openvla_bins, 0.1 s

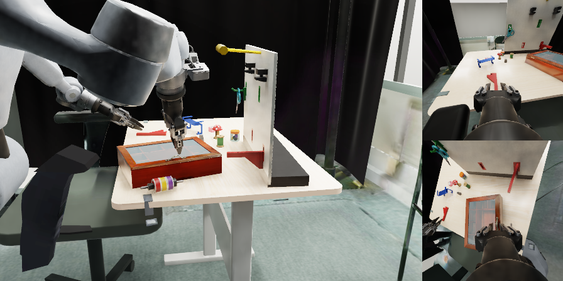R -90 21 986, 3 77 64, 39 58 -71, 24. L -272 -51 1417, 87 47 16, 2 30 -95, 39. Camera 406, 0 -95 -30

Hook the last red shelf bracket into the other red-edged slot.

128 132 131 128 129 129 57 132 134 129 128 128 128 80
